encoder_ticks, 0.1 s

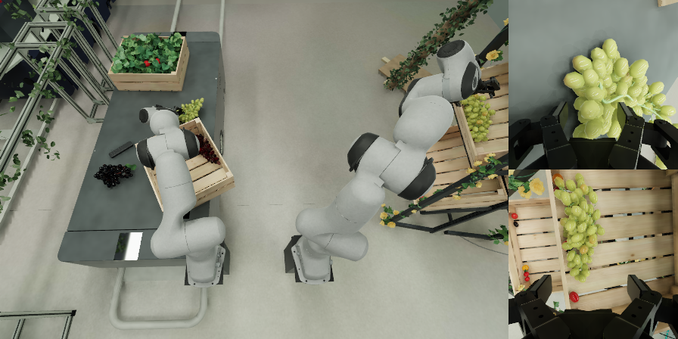R joints -30 13 -16 -89 -42 129 -57, 460 -842 505, -4 -76 -65, -22 -63 74, 85. L joints 13 56 7 -80 -71 147 -33, 783 448 41, 58 -29 -76, 66 -38 64, 57. Camera -183 26 1204, 46 -1 -89, -2 -100 0
1706,2194,1866,1041,1574,3520,1401,85,2192,2681,2122,1143,1241,3723,1673,57

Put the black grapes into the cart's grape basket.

1706,2194,1866,1041,1574,3520,1401,85,2192,2681,2122,1143,1241,3723,1674,60
